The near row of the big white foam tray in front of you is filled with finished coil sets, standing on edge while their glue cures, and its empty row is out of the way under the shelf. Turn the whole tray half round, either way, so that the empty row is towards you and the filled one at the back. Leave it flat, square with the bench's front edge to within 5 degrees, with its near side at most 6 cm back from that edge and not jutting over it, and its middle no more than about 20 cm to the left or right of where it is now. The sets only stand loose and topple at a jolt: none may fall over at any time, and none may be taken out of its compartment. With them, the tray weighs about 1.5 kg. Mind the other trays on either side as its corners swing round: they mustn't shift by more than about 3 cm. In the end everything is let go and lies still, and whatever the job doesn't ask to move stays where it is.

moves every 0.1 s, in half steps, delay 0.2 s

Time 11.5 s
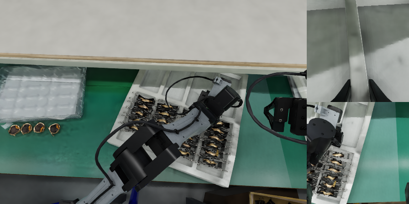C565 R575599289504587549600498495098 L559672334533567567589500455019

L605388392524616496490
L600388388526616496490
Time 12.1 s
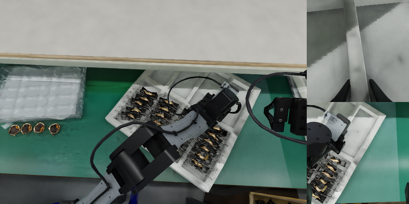C565 R575599289504587549600498495098 L564672327549567556573503432019

L569384379525614484490
L561384380524612482490
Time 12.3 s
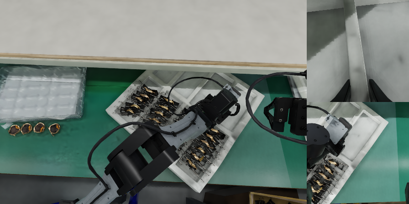C565 R575599289504587549600498495098 L565672324554568551566504425019

L557384378524614480490
L551384379524612480490
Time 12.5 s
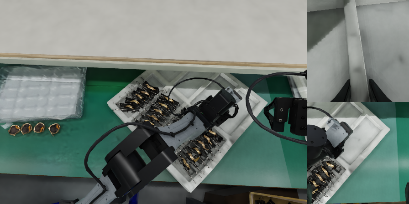C565 R575599289504587549600498495098 L566672321558568545558504419019

L545382379526610478490
L539380380526608476490
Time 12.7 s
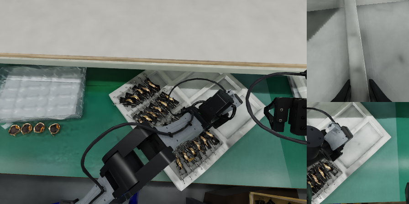C565 R575599289504587549600498495098 L566672318562568538549504413019

L537380380526608474490
L531382381524606472490
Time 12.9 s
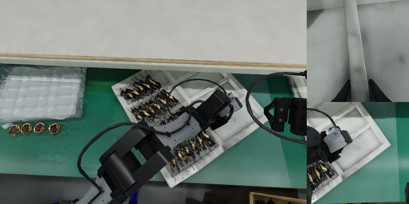C565 R575599289504587549600498495098 L565672315565569532541504409018

L529382381525606470490
L525380381525604468490
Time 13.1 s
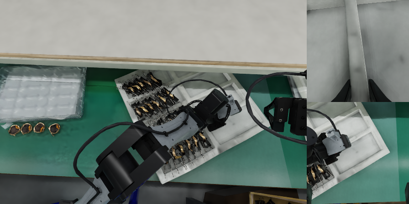C565 R575599289504587549600498495098 L564672312568569525531504405018

L523380381525604466490
L519380382523604464490
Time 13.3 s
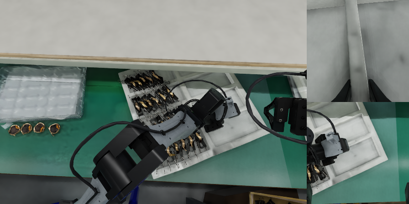C565 R575599289504587549600498495098 L563672309570570518522503403018

L517382384523602462490
L514382386522600460490
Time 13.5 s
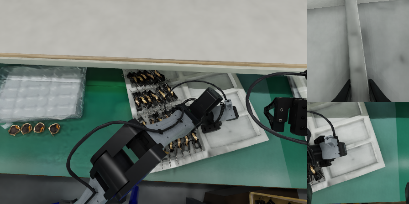C565 R575599289504587549600498495098 L561672306571570511512503401018

L514382386522598458490
L512384388522596456490
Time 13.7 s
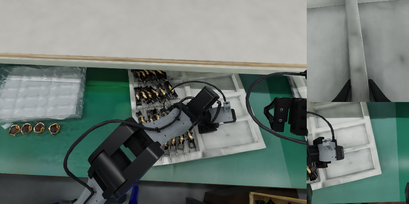C565 R575599289504587549600498495098 L559672304571570503502502400018

L510384393522594454490
L509386397522592452490
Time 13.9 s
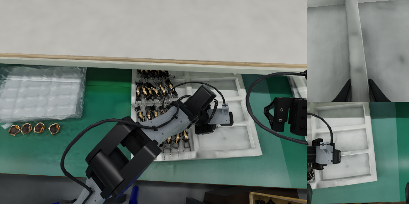C565 R575599289504587549600498495098 L557672301571571495492501400018

L509386401524592452490
L509388405524588450490
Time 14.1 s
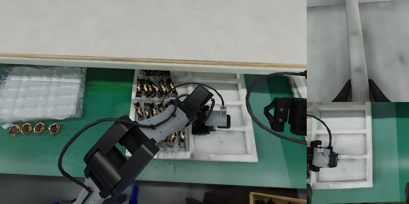C565 R575599289504587549600498495098 L554672298570571488483500401018

L512390411523586448490
L514394414521584448490
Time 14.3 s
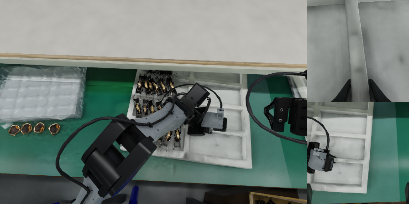C565 R575599289504587549600498495098 L551672296568571481473499404018

L517396420521582448490
L524398430523578446490
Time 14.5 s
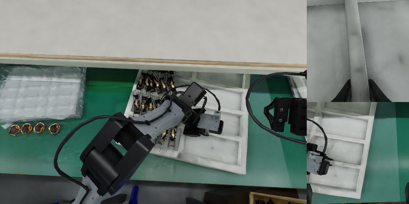C565 R575599289504587549600498495098 L547672293565571473464498407018

L532402437523572444490
L539406444521566444490
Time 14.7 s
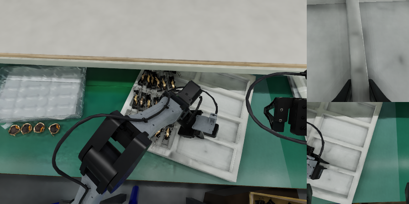C565 R575599289504587549600498495098 L543671291561571466454497411017

L544406450519560444490
L548408453519554444490
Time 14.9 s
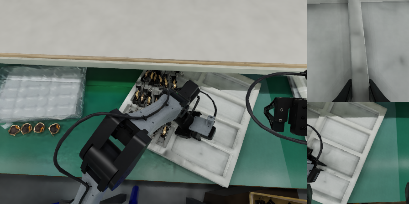C565 R575599289504587549600498495098 L541671289559571461448496415017

L552410455519550444490
L549426459514538453490
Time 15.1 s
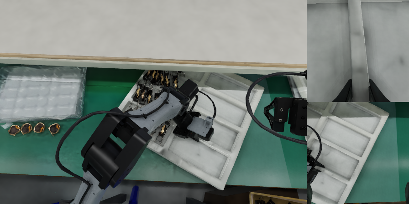C565 R575599289504587549600498495098 L540671289557571458444496417017

L543442462510526461490
L535462465505518471490
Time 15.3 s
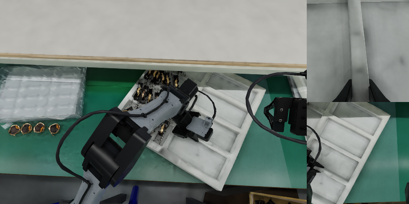C565 R575599289504587549600498495098 L539671288557570458443497418017

L525480466500508480490
L517484466495504484490
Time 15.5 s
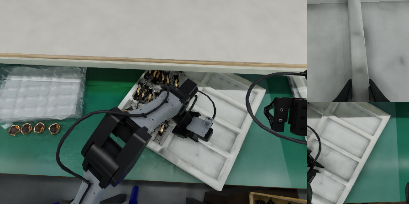C565 R575599289504587549600498495098 L539672288557571459443497418017

L509498467493500493490
L511496467493502495490
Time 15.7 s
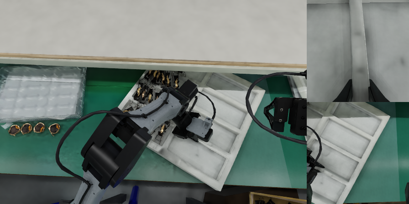C565 R575599289504587549600498495098 L540672288558570459445498417016

L511496467493504495490
L511496469494504497490
